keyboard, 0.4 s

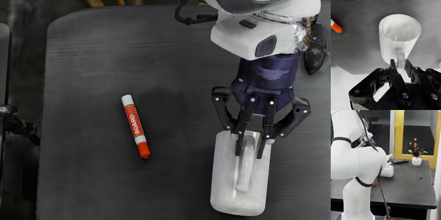R 126 640 179, -9 80 -60, 99 -1 -16, 26. Camera 760, 1 94 35, 100 -1 0

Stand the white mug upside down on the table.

> d1 r1 w1 z58
